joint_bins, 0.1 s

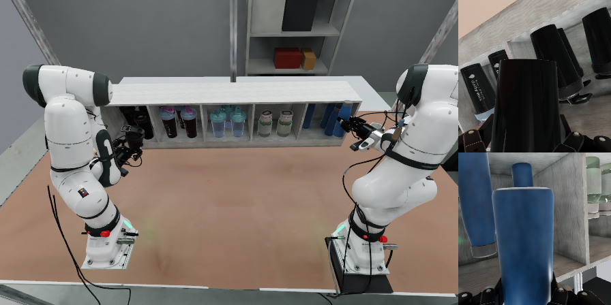R joints 7 5 -38 -153 118 96 25, 535 -578 273, 84 54 2, -54 84 6, 52. L joints -41 19 59 -175 -144 76 12, 432 526 186, 95 -32 -1, 30 88 37, 77. Camera -441 -3 967, 71 2 -70, 2 -100 -1

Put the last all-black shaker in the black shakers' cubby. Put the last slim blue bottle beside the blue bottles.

129 137 132 126 140 119 121 32 139 128 123 130 128 131 122 107
